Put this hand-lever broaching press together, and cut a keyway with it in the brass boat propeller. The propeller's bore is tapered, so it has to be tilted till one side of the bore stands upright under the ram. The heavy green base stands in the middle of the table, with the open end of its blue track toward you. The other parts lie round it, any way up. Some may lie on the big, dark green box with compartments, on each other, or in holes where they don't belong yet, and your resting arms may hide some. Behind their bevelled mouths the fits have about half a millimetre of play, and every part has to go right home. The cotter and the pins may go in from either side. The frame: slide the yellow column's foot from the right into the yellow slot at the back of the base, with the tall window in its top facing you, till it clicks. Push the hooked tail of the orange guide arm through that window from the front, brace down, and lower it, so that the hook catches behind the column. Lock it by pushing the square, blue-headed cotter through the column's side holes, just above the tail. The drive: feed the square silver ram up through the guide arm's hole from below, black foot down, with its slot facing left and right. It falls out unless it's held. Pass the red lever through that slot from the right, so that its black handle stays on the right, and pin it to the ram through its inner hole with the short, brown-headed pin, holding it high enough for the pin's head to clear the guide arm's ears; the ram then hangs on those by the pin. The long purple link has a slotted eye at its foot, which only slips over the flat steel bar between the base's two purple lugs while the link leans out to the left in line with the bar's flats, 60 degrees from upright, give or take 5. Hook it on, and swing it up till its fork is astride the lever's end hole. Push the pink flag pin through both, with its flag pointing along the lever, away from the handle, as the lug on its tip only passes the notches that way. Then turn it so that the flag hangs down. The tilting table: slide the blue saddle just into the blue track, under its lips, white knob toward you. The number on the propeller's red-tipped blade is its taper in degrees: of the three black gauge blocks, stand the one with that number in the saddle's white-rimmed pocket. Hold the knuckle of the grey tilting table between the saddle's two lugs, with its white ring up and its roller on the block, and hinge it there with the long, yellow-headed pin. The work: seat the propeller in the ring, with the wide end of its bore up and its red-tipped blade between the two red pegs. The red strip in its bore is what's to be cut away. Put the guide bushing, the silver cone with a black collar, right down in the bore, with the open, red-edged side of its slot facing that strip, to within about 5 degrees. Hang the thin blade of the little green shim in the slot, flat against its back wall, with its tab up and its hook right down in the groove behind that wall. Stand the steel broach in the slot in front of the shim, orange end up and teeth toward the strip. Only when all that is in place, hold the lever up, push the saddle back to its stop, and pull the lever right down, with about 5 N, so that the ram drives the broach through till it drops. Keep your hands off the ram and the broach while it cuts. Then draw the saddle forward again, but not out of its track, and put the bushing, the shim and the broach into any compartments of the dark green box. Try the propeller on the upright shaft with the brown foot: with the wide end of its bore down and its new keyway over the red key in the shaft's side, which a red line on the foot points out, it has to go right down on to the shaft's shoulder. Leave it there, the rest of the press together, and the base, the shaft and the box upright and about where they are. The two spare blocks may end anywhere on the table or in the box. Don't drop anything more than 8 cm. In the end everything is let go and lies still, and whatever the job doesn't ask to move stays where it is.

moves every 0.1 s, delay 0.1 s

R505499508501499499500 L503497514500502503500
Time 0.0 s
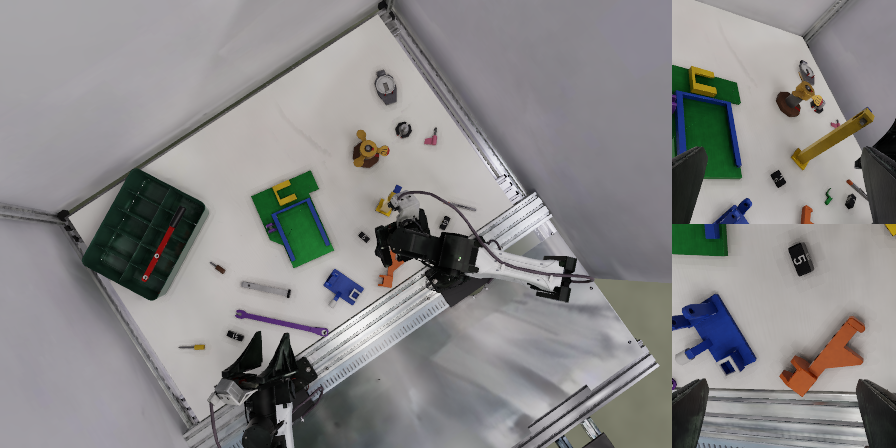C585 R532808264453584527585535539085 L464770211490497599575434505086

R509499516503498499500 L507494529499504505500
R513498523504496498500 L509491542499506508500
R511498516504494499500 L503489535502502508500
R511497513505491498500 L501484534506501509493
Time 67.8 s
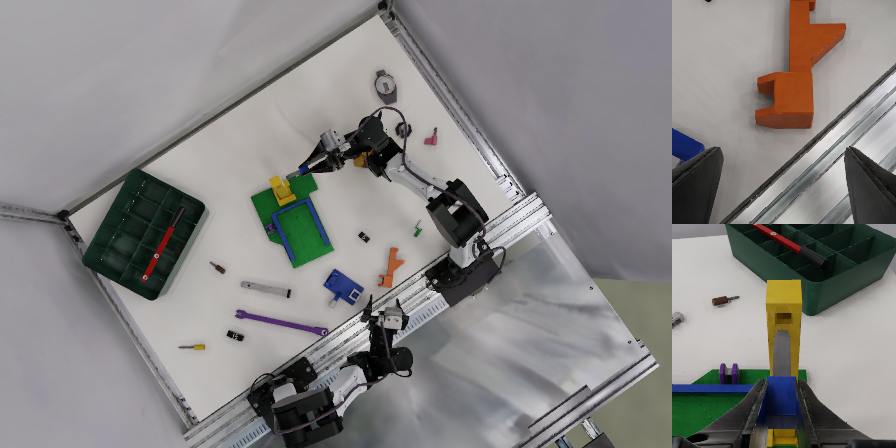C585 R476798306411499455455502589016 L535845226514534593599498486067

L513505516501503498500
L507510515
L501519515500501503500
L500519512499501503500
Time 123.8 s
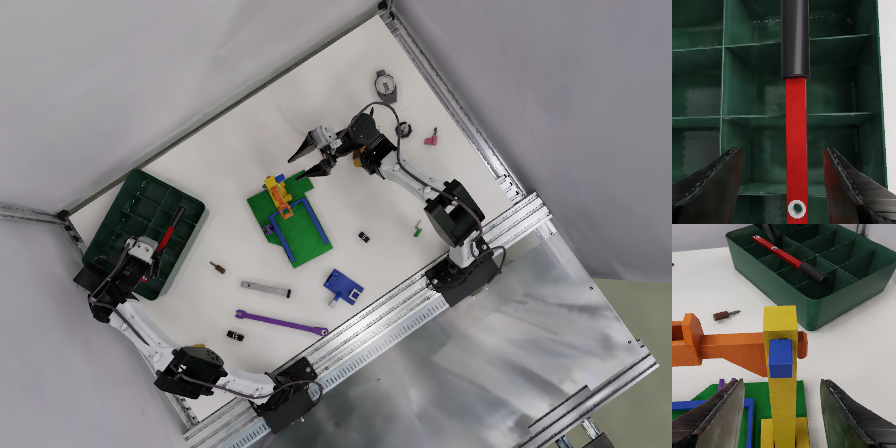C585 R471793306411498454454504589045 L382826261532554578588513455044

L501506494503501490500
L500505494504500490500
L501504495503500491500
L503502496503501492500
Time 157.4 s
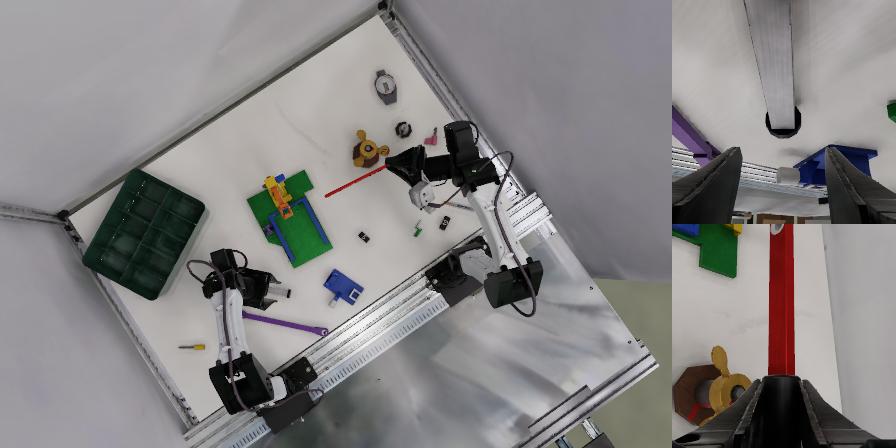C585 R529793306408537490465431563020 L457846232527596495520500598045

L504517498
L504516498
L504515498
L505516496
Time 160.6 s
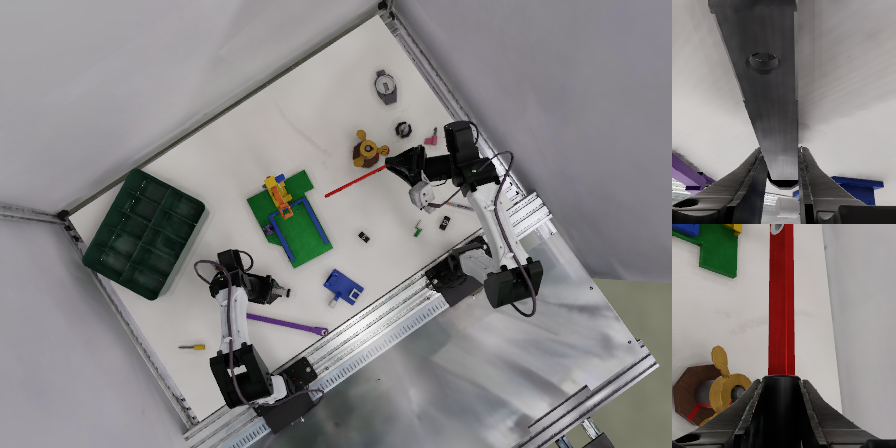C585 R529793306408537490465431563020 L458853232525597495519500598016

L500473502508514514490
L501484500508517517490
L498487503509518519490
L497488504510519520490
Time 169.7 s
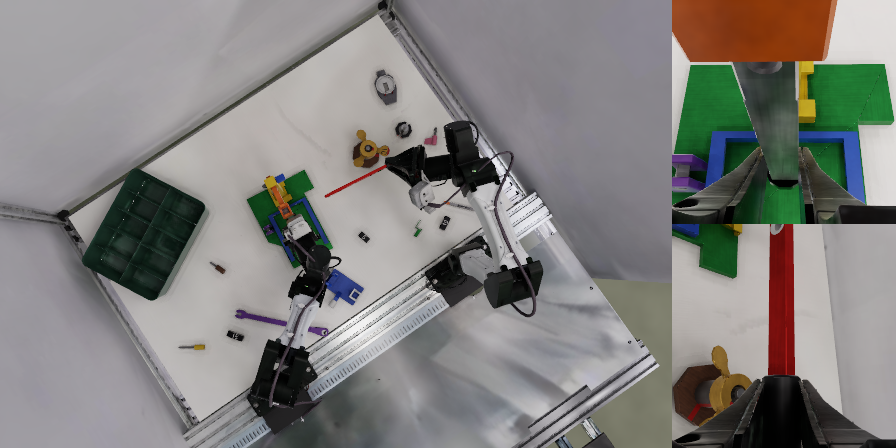C585 R529793306408537490465431564020 L469833283455527585588498547016

L501490501
L501491501
L501490502
L501490502
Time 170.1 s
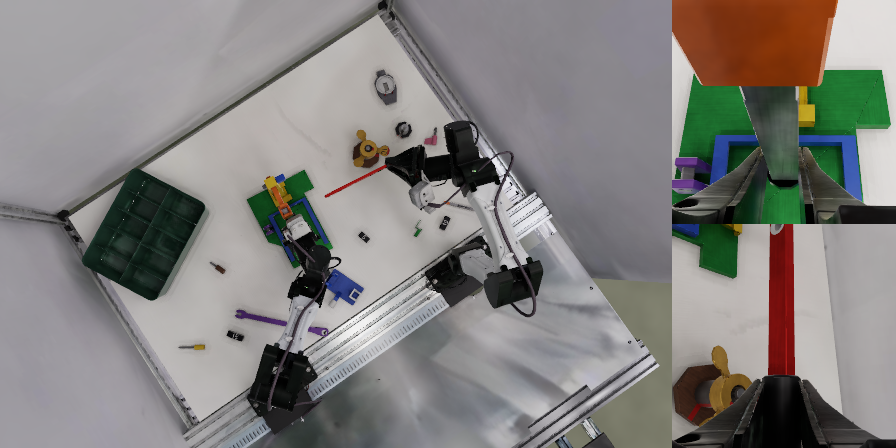C585 R529793306408537490465431564020 L469830283455527585588498547016

L501490502
L501490501
L500489501
L500490501
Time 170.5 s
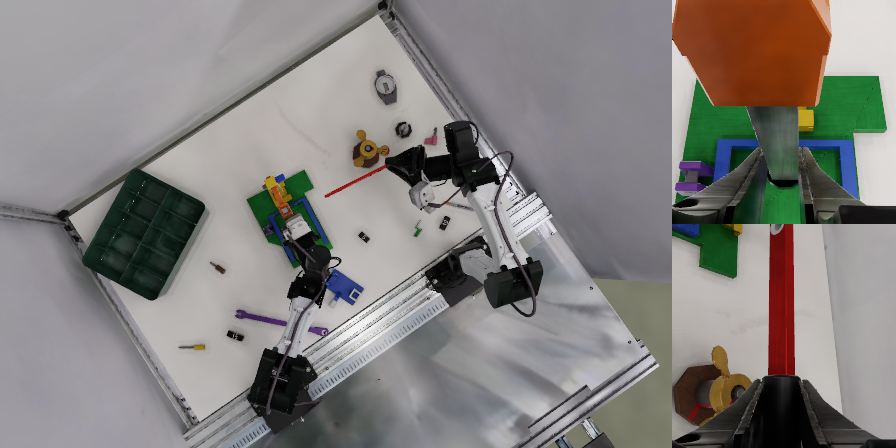C585 R529793306408537490465431564020 L469828283455527585588498547016

L500489502
L500489502
L500491502
L500490502
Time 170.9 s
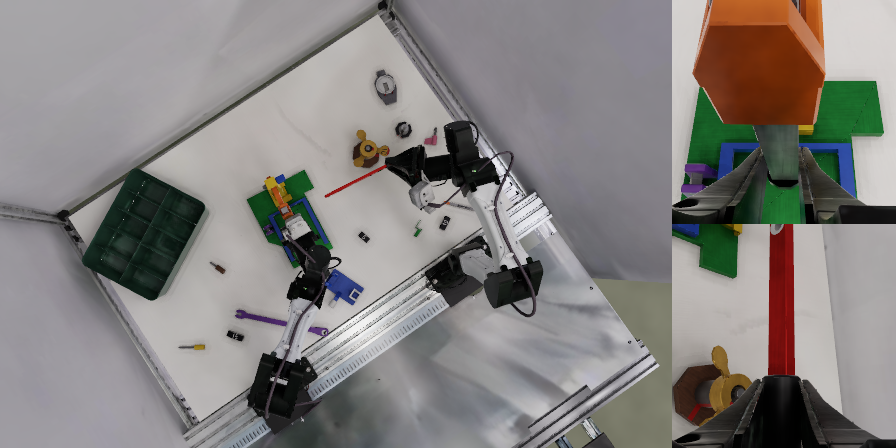C585 R529793306408537490465431564020 L469825283455527585588498547016

L500490502
L500490502
L500489502
L500489502
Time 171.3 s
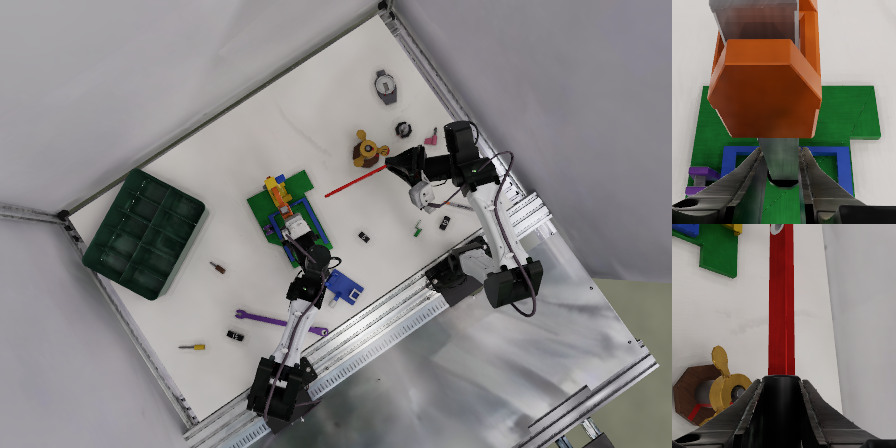C585 R529793306408537490465431564020 L469823283455527585588498547016

L500490502
L500493502
L500496502
L500498502
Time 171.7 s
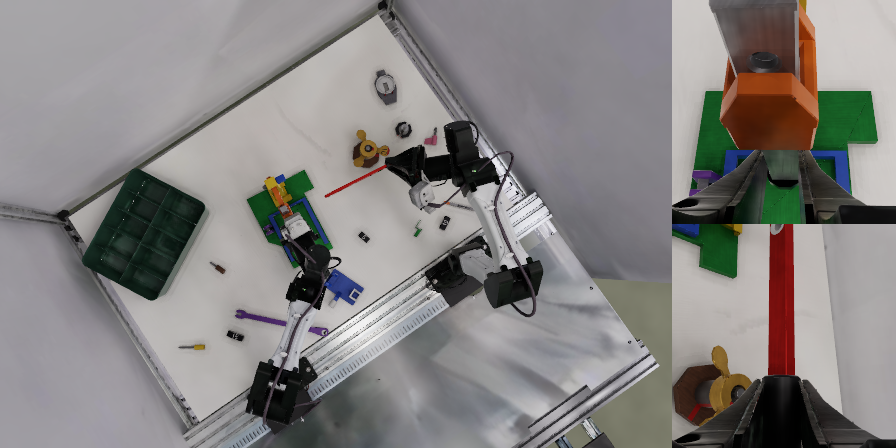C585 R529793306408537490465431564020 L469820283455527585588498547016

L500499502
L500499502
L500499502
L501499502
L501499501
hold
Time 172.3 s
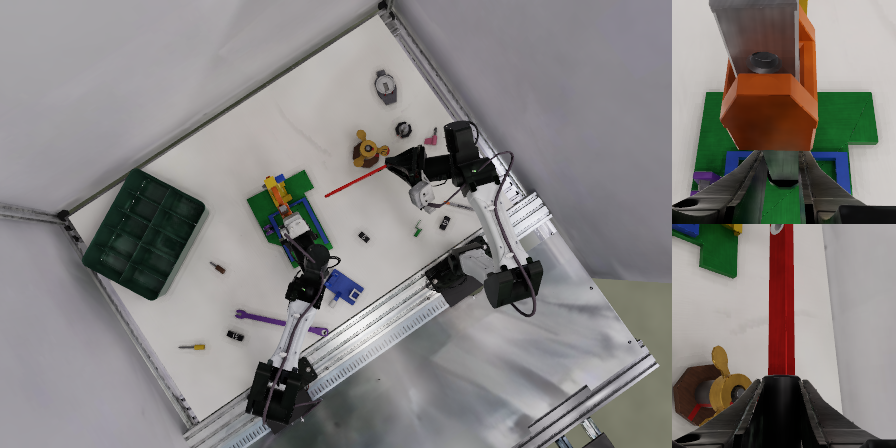C585 R529793306408537490465431564020 L469820283456527585588497547016

hold
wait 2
R485501499499500499490
R473502499497500497490
R465503500497500497490
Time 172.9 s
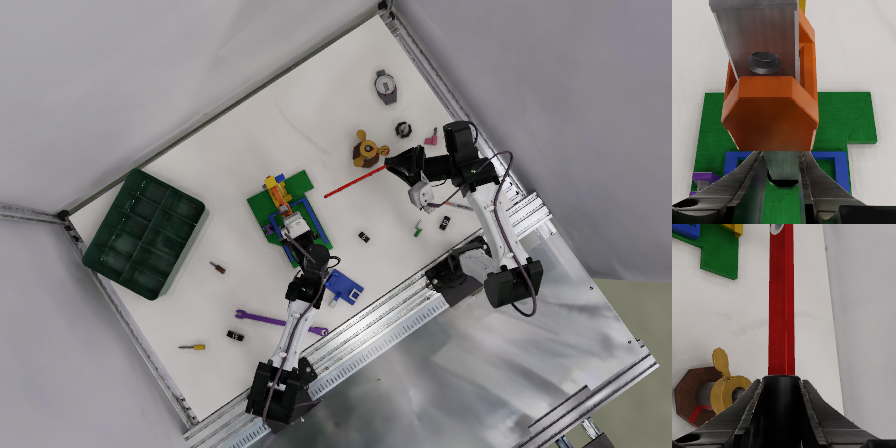C585 R527793305408537488465432564020 L469820283456527585589498546016

R474502506498502497490
R481501509499505498490
R484501508501505498490
R483499504502504499490
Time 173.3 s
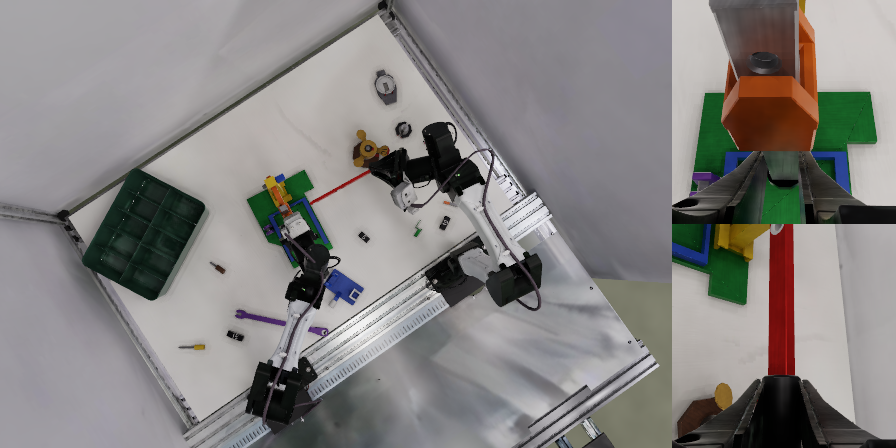C585 R518794303409539484461436566020 L469820283456527586589498546016

R486499504502503499490
R490498505503504500490
R492497506503504500490
R491498504503504500490
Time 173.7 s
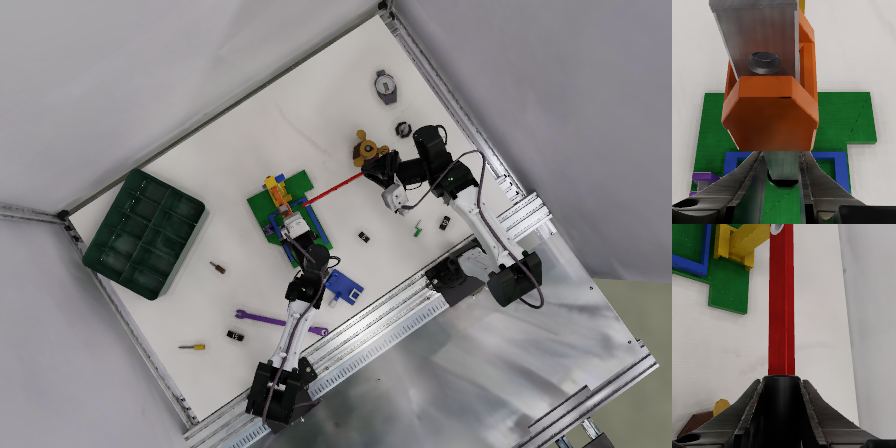C585 R514795302410540484461437567020 L469820283456527586589498546016

R491496503504503501490
R491496503504503501490
R492495504504503501490
R494493505505503501490
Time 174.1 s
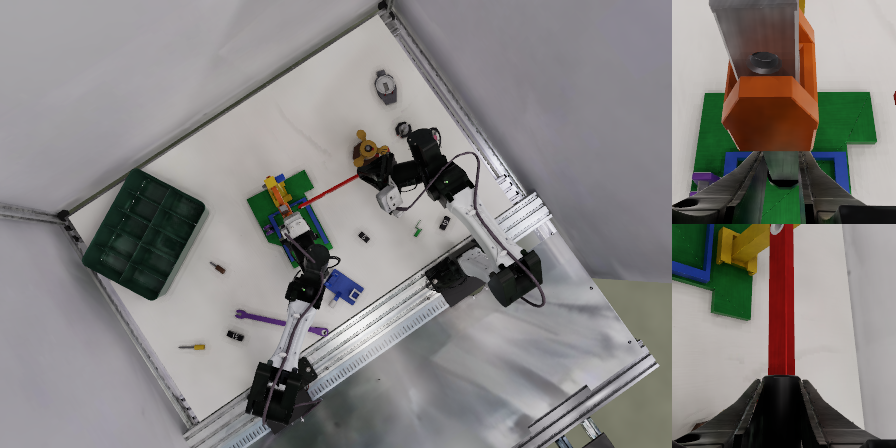C585 R512796301410540484460438568020 L469820283456527586589498546016

R497493506505503501490
R498494507505503501490
R499494507505503502490
R499493507505502502490
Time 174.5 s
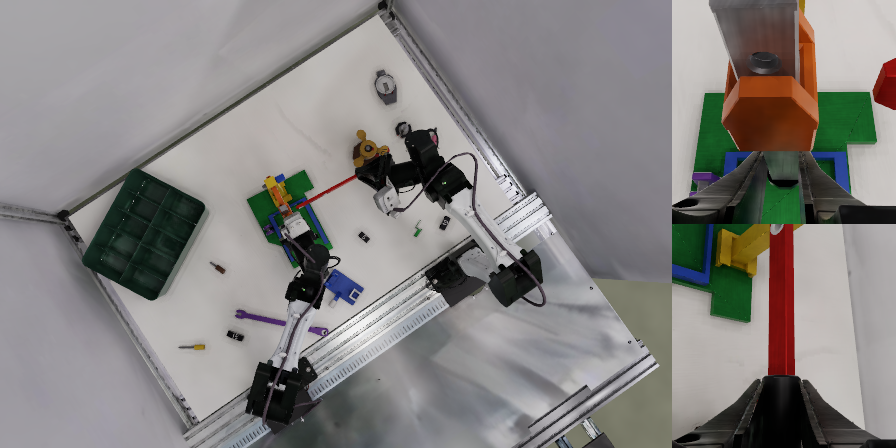C585 R511796301410540484461438568020 L469820283456527586589498546016

R499493506505502502490
R499493505505502501490
R500494504504501501490
R500496502
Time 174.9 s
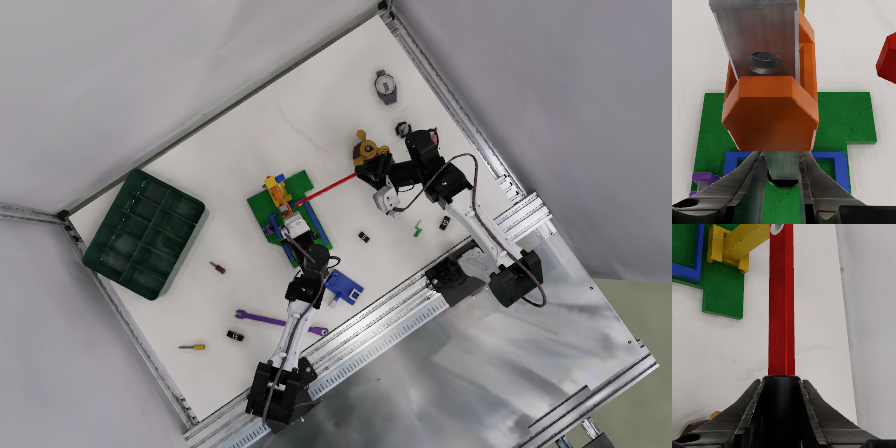C585 R510795302409540487462436567020 L469820283456527586589498546016

R500498501
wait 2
R499502501499500500490
R499505502499500499490
R499507503498500499490
R496507501
R493507500
R493507500
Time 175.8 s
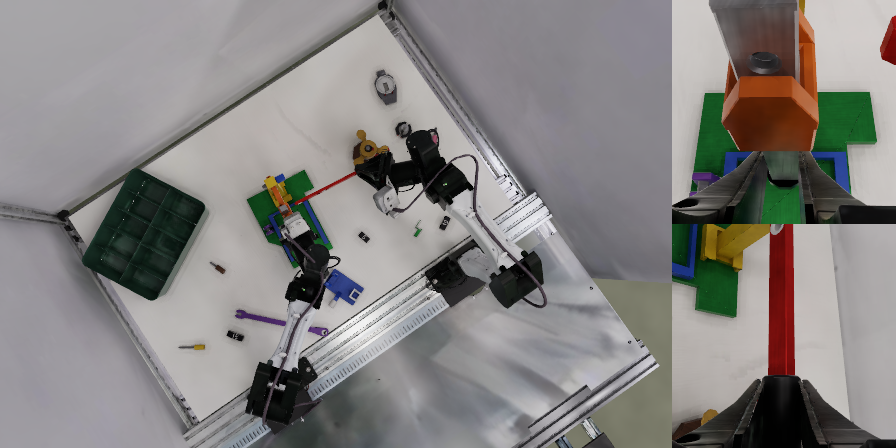C585 R510794302409540488463435566020 L469820283456527586589498546016

R492506498497499500490
R492506498497499500490
R493506499497499500490
R493505497497499501490
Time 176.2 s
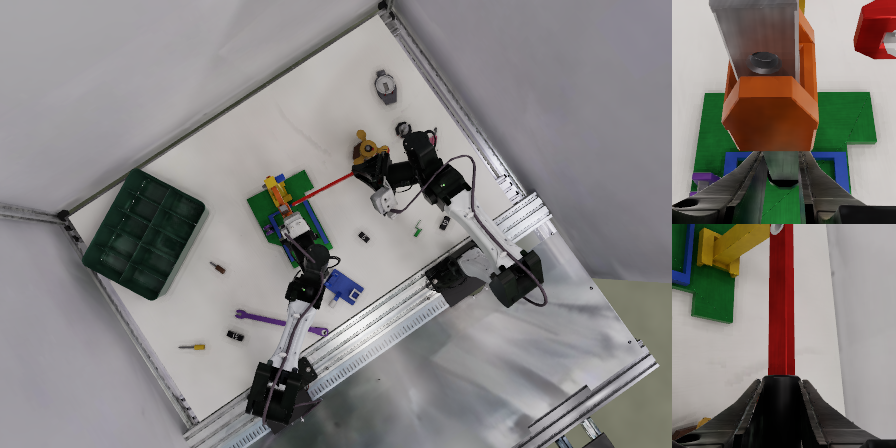C585 R508794302409539487463434565020 L469820283456527586589498546016

R493504497
R493504497498499501490
R495504497
R497505499
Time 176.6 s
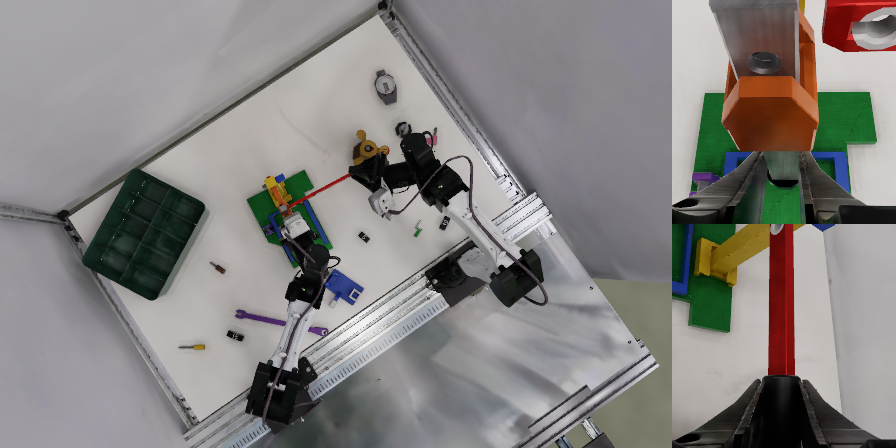C585 R507793301408538486463433565020 L469820283456527586589498546016

R499506499
R499507499
R499507499
R499507499
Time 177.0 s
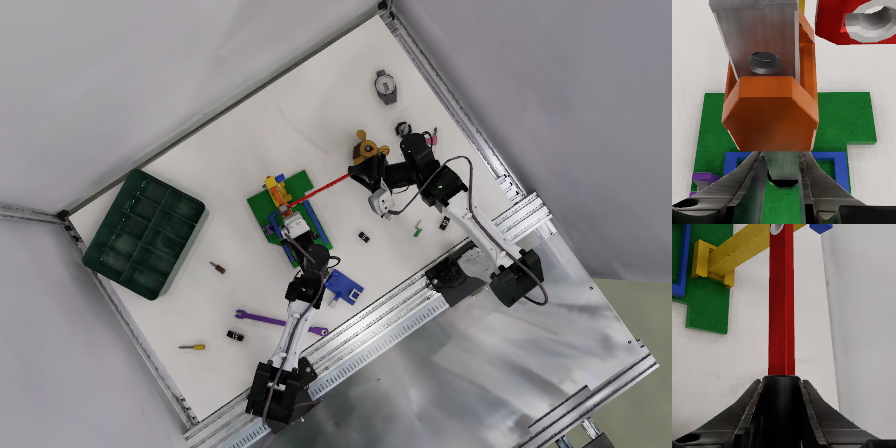C585 R506793301408537486463433565020 L469820283456527586589498546016

R499505499
R499504500
R500502500
hold
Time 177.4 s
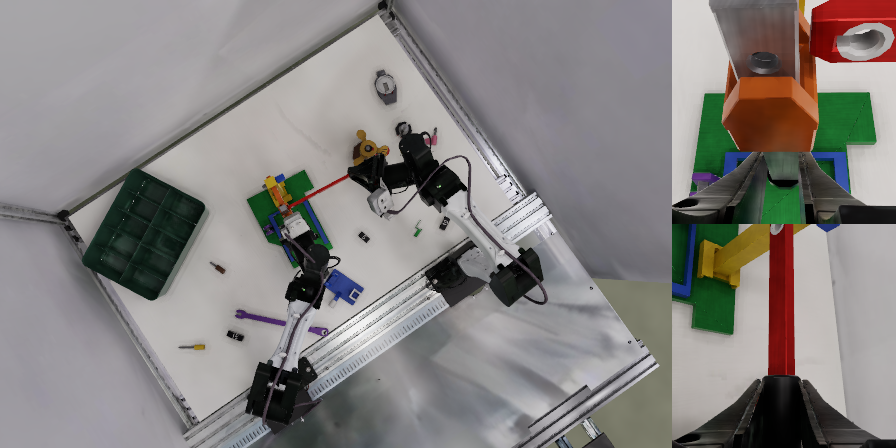C585 R506794301408538486463435566020 L469820283456527586589497546016

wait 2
R497499500500498500490
R494499501500497500490
R491499502500495501490
R489495502501493501490
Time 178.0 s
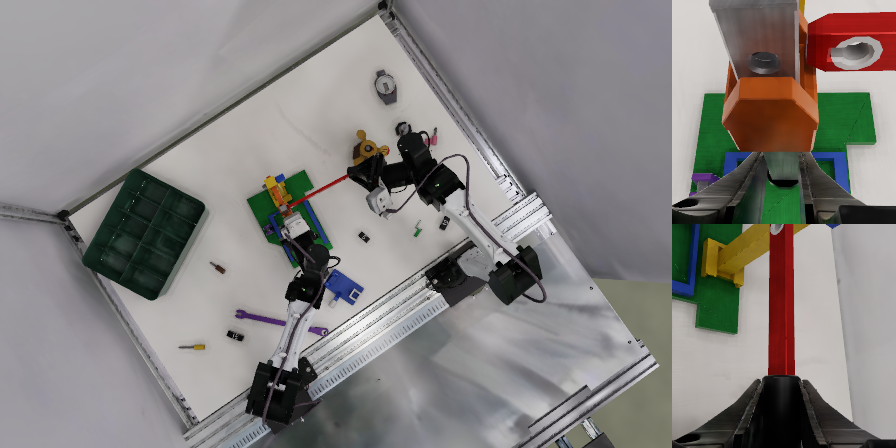C585 R506796301409539485462436567020 L469820283456527586589497546016

R489489501502493503490
R492489497503495502490
R495489492503498502490
R497489489503500502490
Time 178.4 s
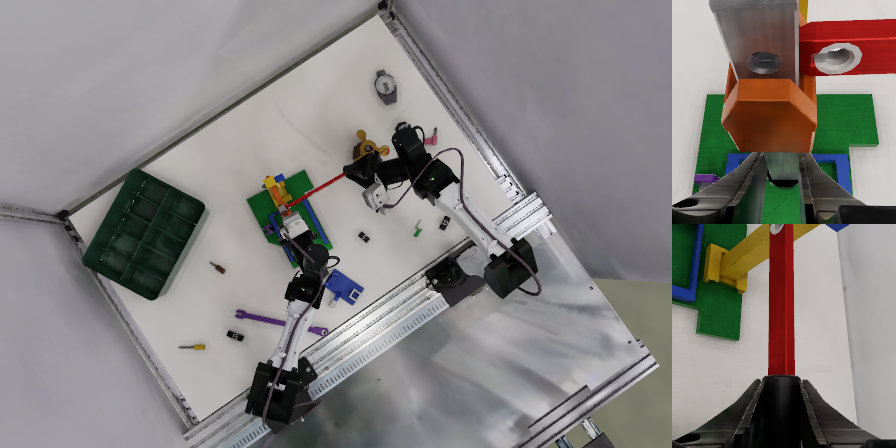C585 R503797302409538481460437567020 L468820283456527585588497547016

R498490487503502502490
R500492488502503502490
R499492487501503502490
R499494487500503501490
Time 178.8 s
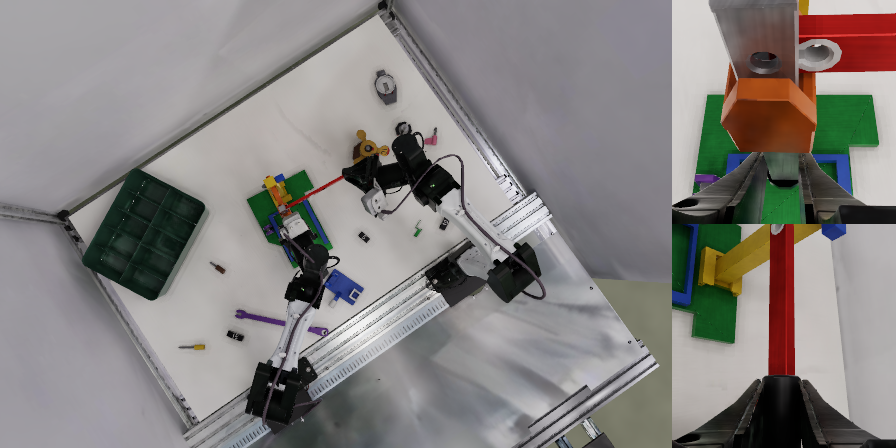C585 R503796300409538485462435566020 L468820283455527585588497547016

R500495487500504501490
R501495487500505501490
R501495489500504501490
R499496494500500500490
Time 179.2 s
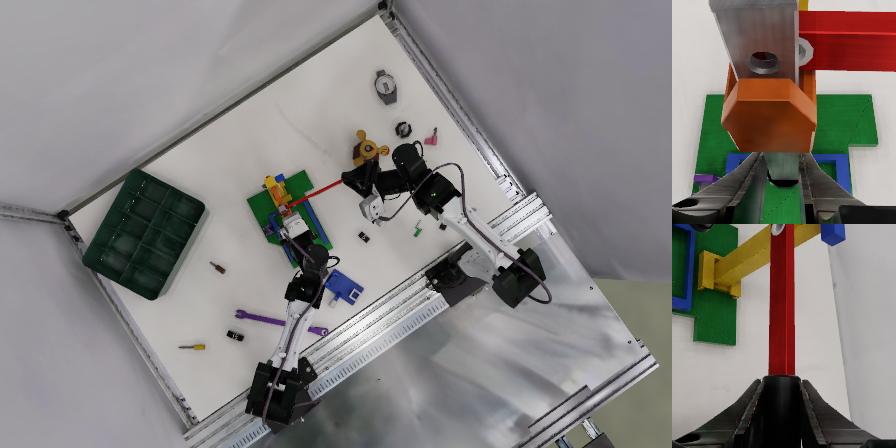C585 R502795297408537489465435567020 L468820283456527585588497547016

R496496498500497501490
R494496500500495501490
R492495502500493501490
R491495503500492500490
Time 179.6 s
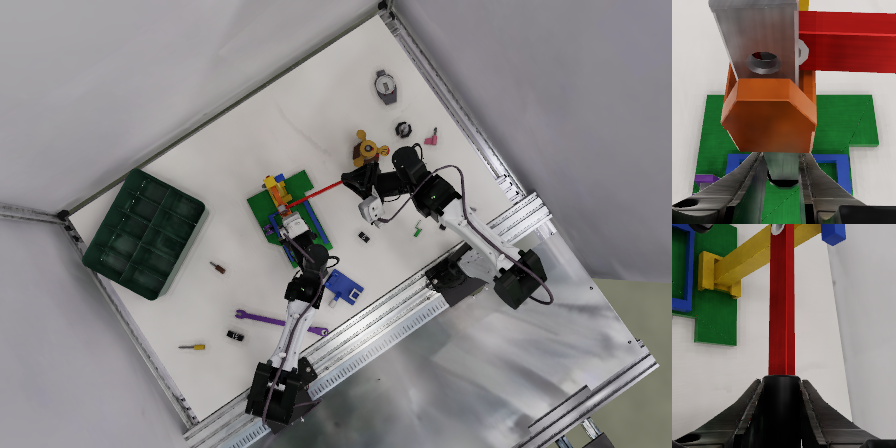C585 R502796297408537489466435568020 L468820283456527585588497547016

R491494503501491500490
R493493503502491501490
R494493503502492501490
R495494498501495501490
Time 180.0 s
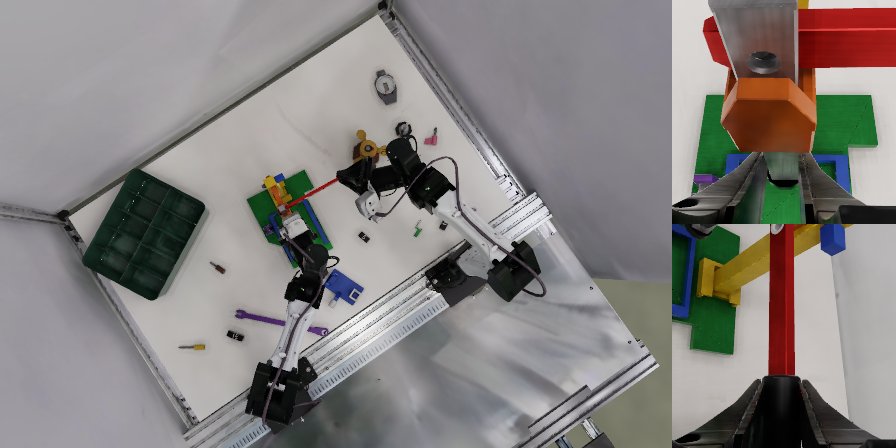C585 R499796299409537483462435566020 L468820283456527585588497547016

R500500500500500500490
R500500500500500500490
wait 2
R496496497501496501490
R493491495502493502490
R493491488502496502490
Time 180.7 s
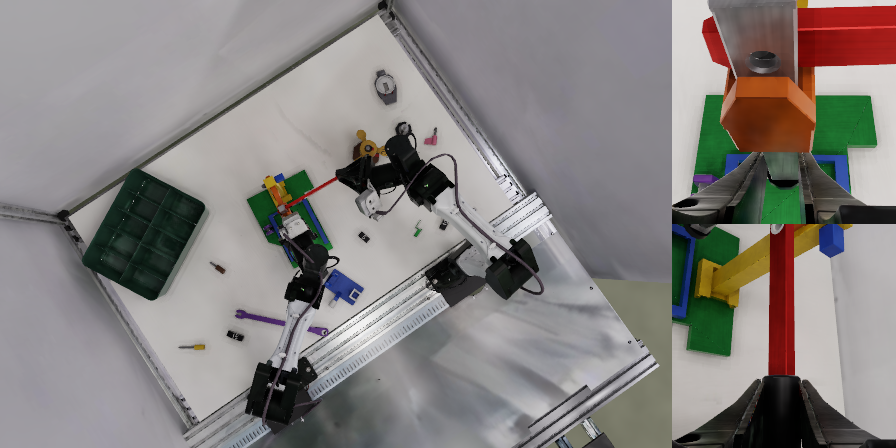C585 R499796299409537482461435565020 L468819283456527585588497547016

R493490481501499503490
R494491475501503503490
R495491471500506503490
R492491481500500503490
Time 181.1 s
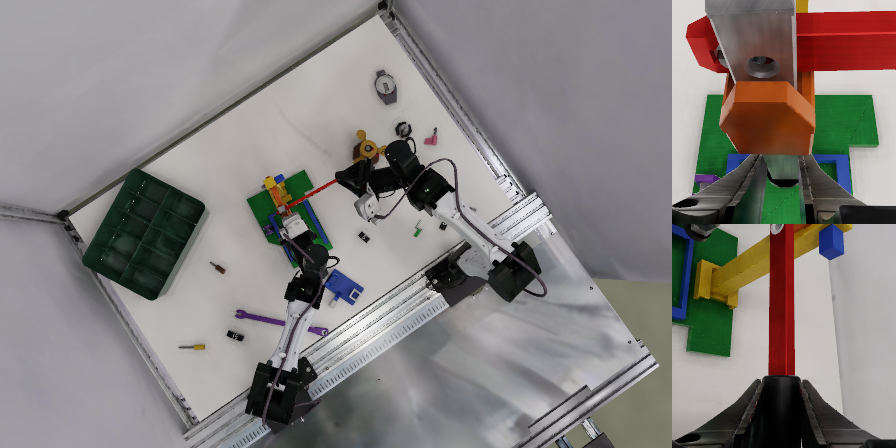C585 R498795297408537485463433565020 L468820283455527585588497547016

R492492494499495502490
R489494502499489502490
R486493505499485502490
R491491498500491502490
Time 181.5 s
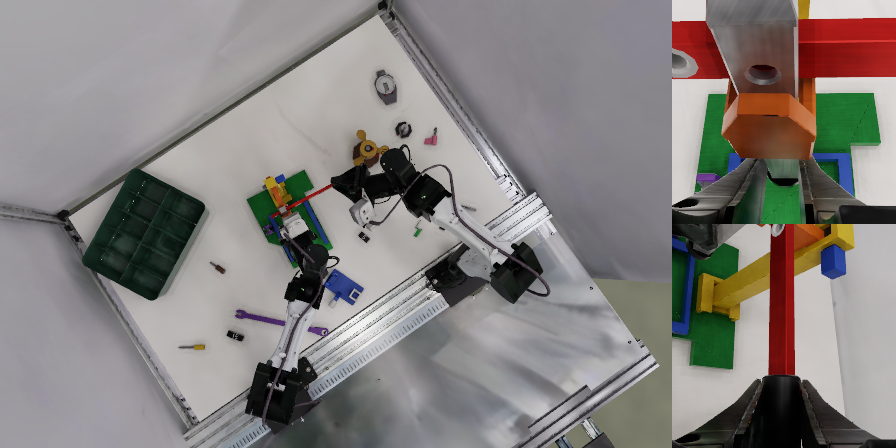C585 R495795295408536484462434565020 L468820283455527585588498547016

R496492488500499501490 L502501501
R498492480500505501490
R498493476500509501490
R494493484500502502490
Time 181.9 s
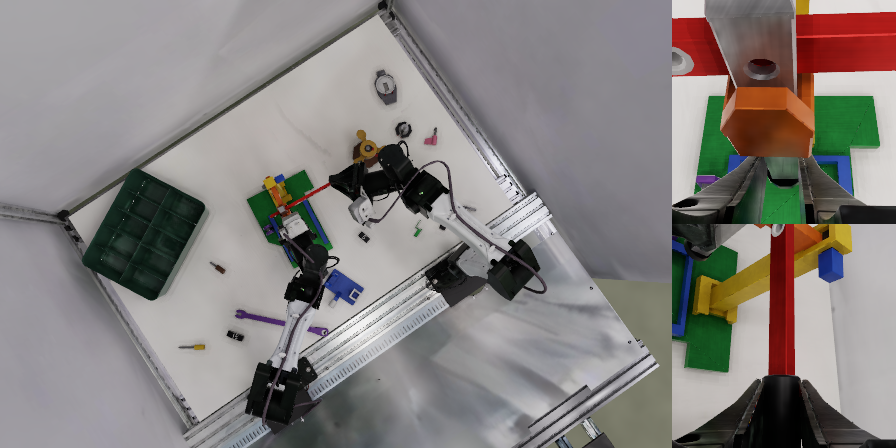C585 R495795295408536484462433564020 L468820283455527585588498547016

R492493495499496502490
R490494502499489502490
R487494504499486502490
R491492498501492502490
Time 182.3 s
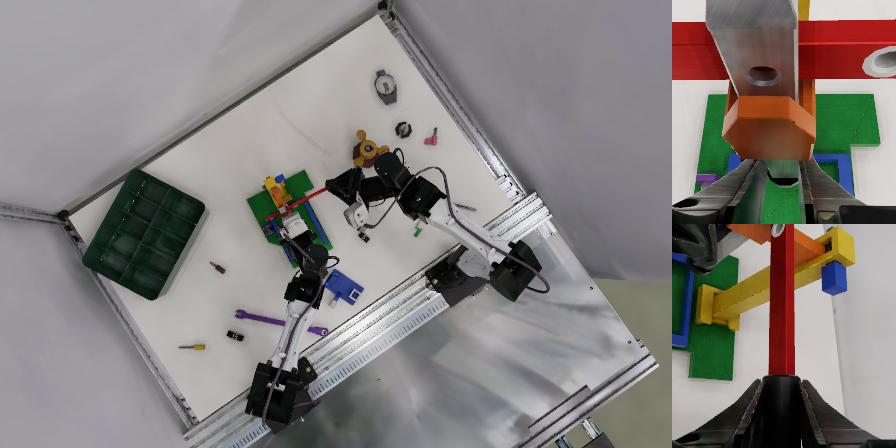C585 R492795293408536483462434565020 L468820283455527585588498547016

R495492489501499501490
R496493482500505501490
R496493478500509501490
R493493485500503502490
